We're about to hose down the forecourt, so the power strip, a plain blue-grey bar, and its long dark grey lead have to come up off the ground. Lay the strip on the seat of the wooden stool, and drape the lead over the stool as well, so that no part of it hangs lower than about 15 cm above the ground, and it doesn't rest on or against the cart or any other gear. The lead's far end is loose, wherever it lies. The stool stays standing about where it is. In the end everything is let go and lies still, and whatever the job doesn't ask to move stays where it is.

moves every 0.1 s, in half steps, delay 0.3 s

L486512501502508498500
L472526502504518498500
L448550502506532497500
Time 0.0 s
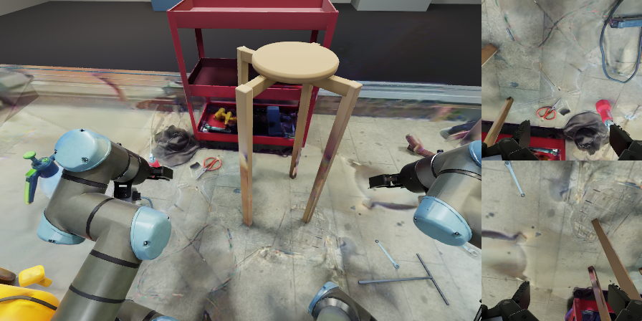C547 R603635357499587549400500498088 L428632362499586551400500499087

L436564503508542495500
L424572502511546493500
L424572502513548493500
L424572502511546493500
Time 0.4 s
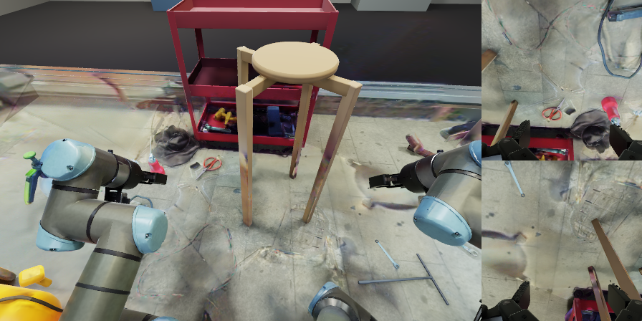C547 R603635357499587549400500498088 L422637362508585553401501512087

L422572502511548493500
L422572502511546493500
L424570502513548493500
L424570502511546493500
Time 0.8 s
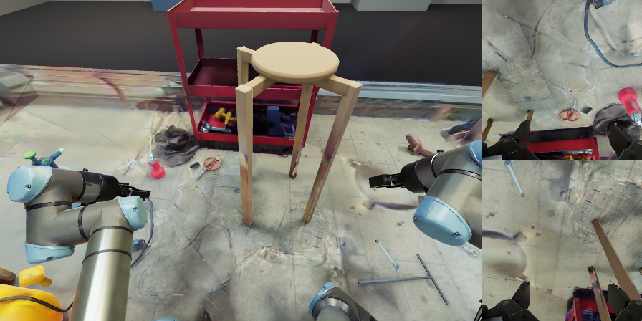C547 R603635357499587549400500498088 L409650362527580553409504541087

L424570502511548493500
L426572498511544493500
L428574496511544493500
L432574492508540495500
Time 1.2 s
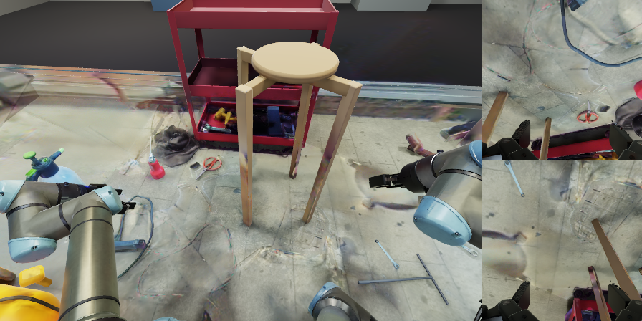C547 R603635357499587549400500498088 L395663362546575547425504566087

L437574491508540495500
L443578487506536495495
L445580483507536493495
L449582480505532492491
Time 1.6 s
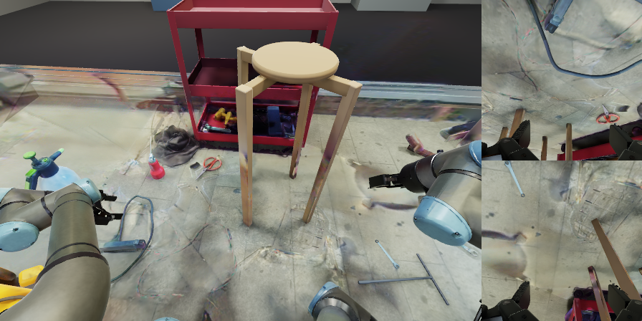C547 R603635357499587549400500498088 L382676361561570537446502584087

L454582476505530492495
L458586474502526494491
L460586473502526494495
L462586471500524494490
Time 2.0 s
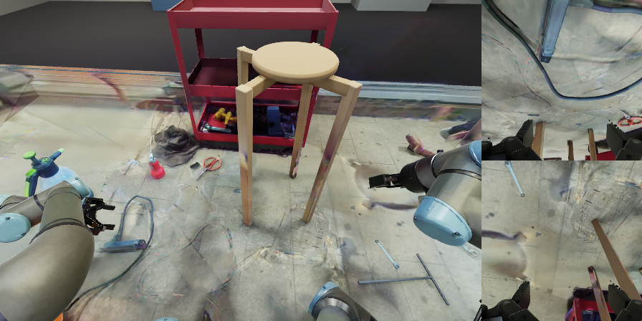C547 R603635357499587549400500498088 L373690358571566526465501594080

L464586471500524494495
L470572475500520496493
L476556480502516496500
L487528489502508498500
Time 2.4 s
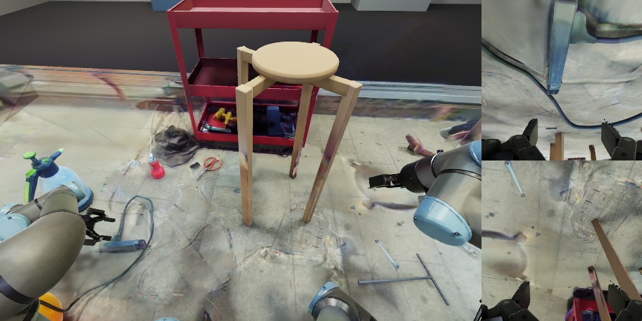C547 R603635357499587549400500498088 L366706353576563515481500598070

L494512496
hold
hold
L510508501
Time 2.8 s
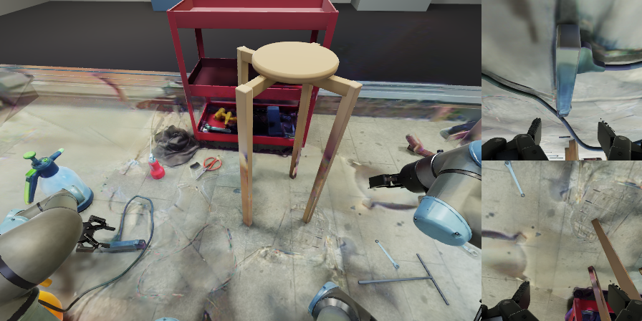C547 R603635357499587549400500498088 L362715350578561508490500599066

L520518502
L536532501
L544540504
L544544502
L536544503
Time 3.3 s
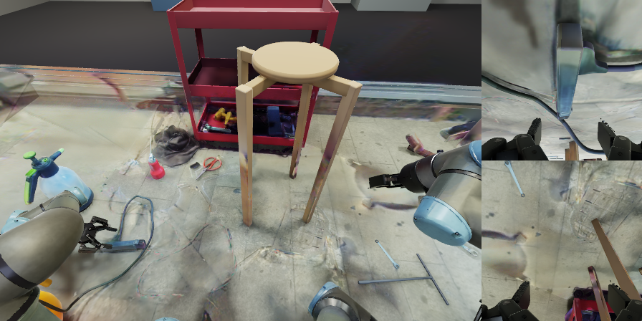C547 R603635357499587549400500498088 L365718350578562508490500599066

L520542502500502500490
L512544503498502500490
L502536500498502500487
L500528500
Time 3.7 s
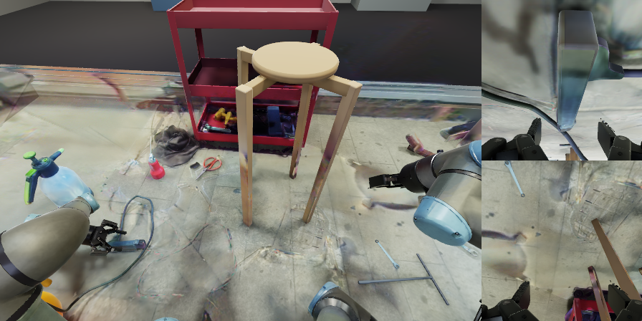C547 R603635357499587549400500498088 L372725351578562508490499599065

L500516500500500500460
L500508500500500500460
L502502498500500500460
L502502500500500500466
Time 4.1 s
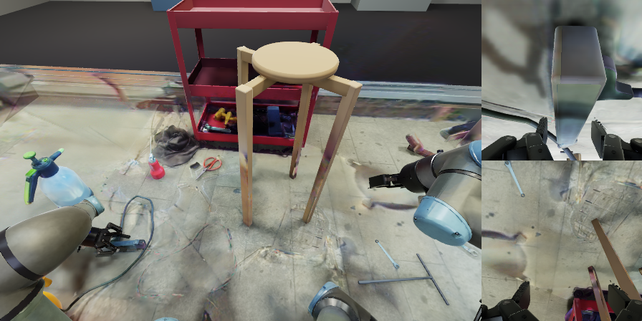C547 R603635357499587549400500498088 L372730351578562507491500600051

L502502500500500500476
L500500500500500500476
L500500500500500500476
hold
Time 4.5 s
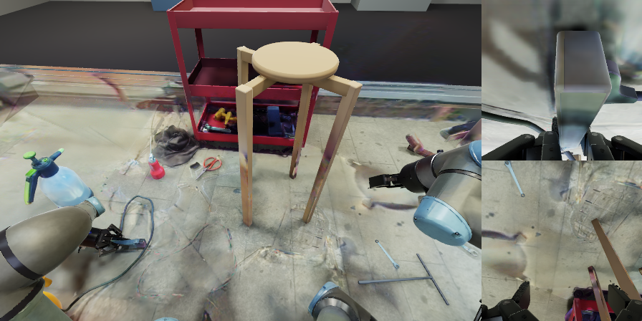C547 R603635357499587549400500498088 L372731351578562507490500600024

L498484502
L494468501
L489430507500498500490
L487408509
L493382515502492500490
L501376516502490500490
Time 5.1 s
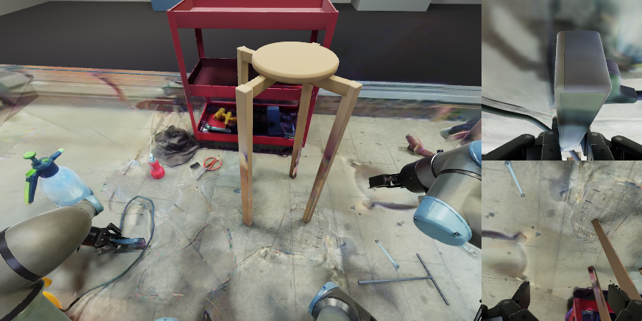C547 R603635357499587549400500498088 L372727351578562507490501600024

L508368521500486500490
L510364523500486500490
L516358525500484500490
L518354526502484500490
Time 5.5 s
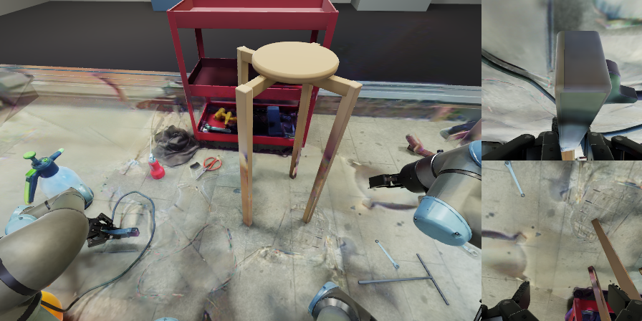C547 R603635357499587549400500498088 L371708353578562511486500599024

L522354528500484500490
L522354528500484500490
L526354528500482500490
L528352526502482500490
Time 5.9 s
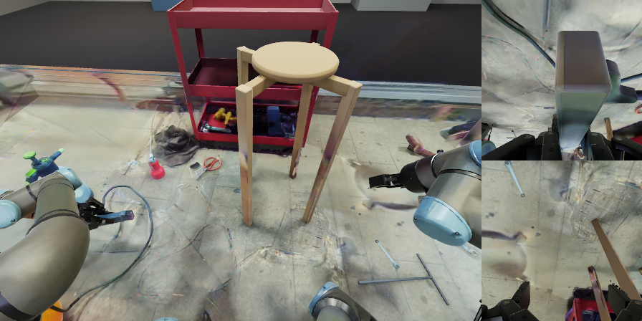C547 R603635357499587549400500498088 L373682357577561519476500597024

L534354525502482500490
L536356525500484500490
L542358524500484500490
L546358524500484500490
